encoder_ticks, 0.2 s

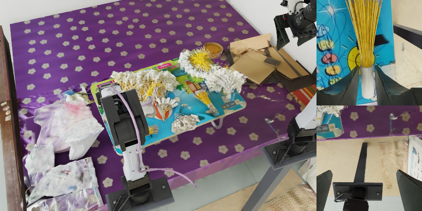R joints -11 86 110 -88 -6 -10, 274 -354 302, 43 2 -90, 0 -100 -2, 87. L joints 3 92 53 -57 30 96, 237 272 40, -7 -50 -86, -100 3 6, 20. Camera -376 360 977, 60 -19 -78, -30 -95 0
1917,3031,3298,1043,1978,1934,87,2087,3093,2648,1396,2386,3142,20

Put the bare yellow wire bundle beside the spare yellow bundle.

1917,3031,3298,1043,1978,1934,87,1966,2991,2719,1389,2373,2874,0
